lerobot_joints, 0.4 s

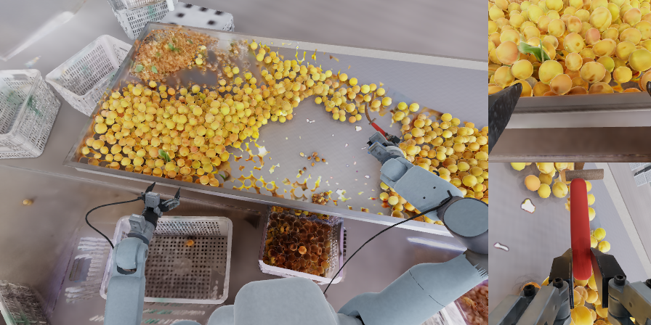R joints -96 -51 22 94 90 -6 19, 655 -558 572, 81 -35 -47, 23 -55 80, 17. L joints 77 -46 -51 -121 -45 37 11, 539 323 522, 92 -27 -29, -29 -96 -2, 101. Camera 54 55 1492, 50 -3 -87, -9 -100 -1
{"right_j1.pos": -96.1, "right_j2.pos": -50.6, "right_j3.pos": 22.2, "right_j4.pos": 93.8, "right_j5.pos": 89.8, "right_j6.pos": -5.6, "right_j7.pos": 19.0, "right_grip.pos": 17, "left_j1.pos": 77.0, "left_j2.pos": -45.8, "left_j3.pos": -51.2, "left_j4.pos": -120.6, "left_j5.pos": -45.0, "left_j6.pos": 37.3, "left_j7.pos": 11.3, "left_grip.pos": 100}

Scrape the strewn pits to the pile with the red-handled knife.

{"right_j1.pos": -105.5, "right_j2.pos": -54.2, "right_j3.pos": 23.3, "right_j4.pos": 84.5, "right_j5.pos": 66.3, "right_j6.pos": 4.1, "right_j7.pos": 17.8, "right_grip.pos": 0, "left_j1.pos": 77.0, "left_j2.pos": -45.8, "left_j3.pos": -51.2, "left_j4.pos": -120.6, "left_j5.pos": -45.0, "left_j6.pos": 37.3, "left_j7.pos": 11.3, "left_grip.pos": 100}
